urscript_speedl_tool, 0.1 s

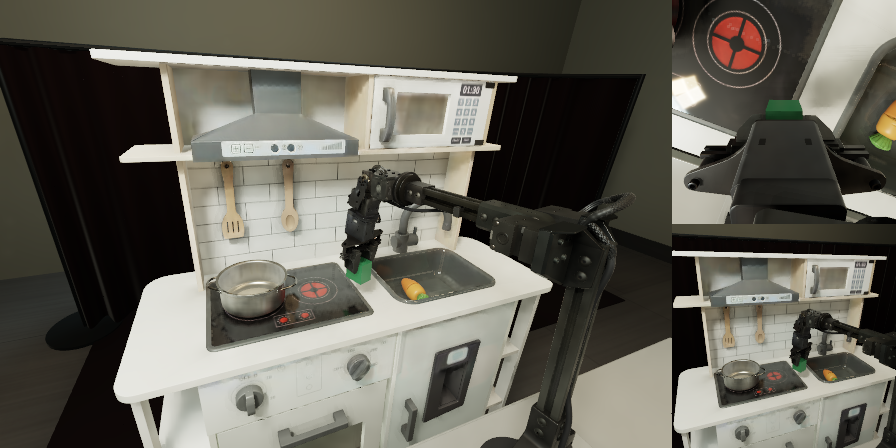R 49 278 499, -9 99 10, 73 0 69, 26. Camera 354, 1 38 93, 100 -3 0

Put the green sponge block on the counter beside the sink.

speedl(in_tool([-0.027, 0.082, 0.084, -0.02, -0.02, 0.09]), a=5)
rq_move(177)
